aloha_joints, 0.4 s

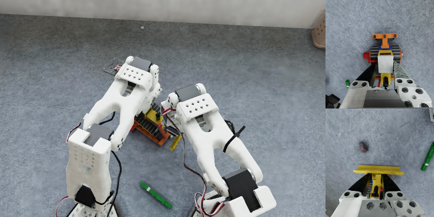R joints -26 -6 16 77 129, 163 -35 75, 3 1 -100, -87 48 -2, 9. L joints 18 28 -19 84 -10, 225 29 51, -5 2 -100, 83 -56 -5, 25. Camera -2 0 553, 41 -1 -91, 3 -100 3
[0.314, 0.493, -0.330, 1.465, -0.183, 0.22, -0.450, -0.098, 0.285, 1.343, 2.256, 0.08]

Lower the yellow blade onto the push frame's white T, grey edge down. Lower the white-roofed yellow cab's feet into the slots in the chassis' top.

[0.314, 0.494, -0.329, 1.463, -0.184, 0.00, -0.453, -0.111, 0.376, 1.251, 2.171, 0.00]
